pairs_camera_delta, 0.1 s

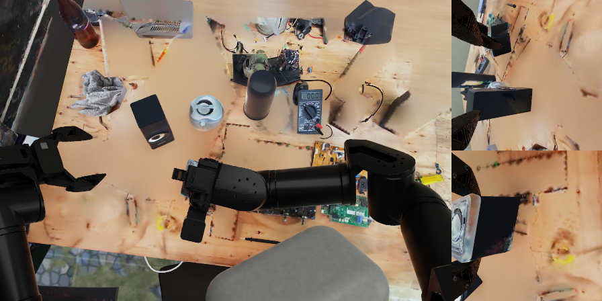R -69 73 1133, -13 4 99, -96 -24 -11, 78. L -289 13 1035, 67 -8 74, -40 -88 26, 92. Camera 1202, 0 -23 -97

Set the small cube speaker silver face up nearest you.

R: position x=+6 y=-16 z=+3 rotation rx=+7.5 ry=+2.6 rz=-6.8 grip=-24 | L: position x=+0 y=+0 z=+0 rotation rx=-0.1 ry=-0.1 rz=+0.0
